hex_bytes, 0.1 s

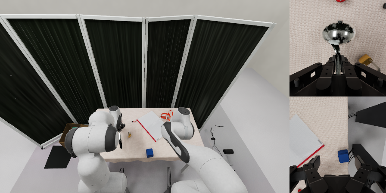R 200 877 430, -11 99 0, -3 0 -100, 72. L -222 1059 582, 0 100 -1, 98 0 20, 10. Camera 1158, 1 71 70, 100 -2 0

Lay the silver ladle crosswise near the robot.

7577EE8467FD7D27F13A47C77C57E4802801713FF1
